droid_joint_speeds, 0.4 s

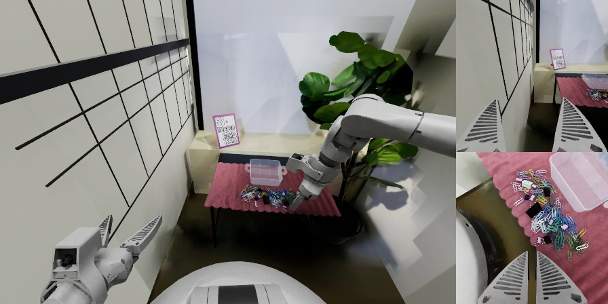R joints 20 -65 -74 -113 62 -78 21, 477 -230 53, 11 18 -98, 78 -63 -2, 13. L joints 127 -2 -9 -164 -6 16 -6, 343 262 189, 95 0 -33, -1 -100 -2, 119. Base. Camera 40 24 609, 82 -2 -57, -3 -100 -1

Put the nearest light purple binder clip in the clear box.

[0.28, 0.12, -0.25, 0.14, -0.11, 0.06, 0.13, 0.89, 0.00, 0.00, 0.00, 0.00, 0.00, 0.00, 0.00, 0.01, 0.000, 0.000, 0.002]
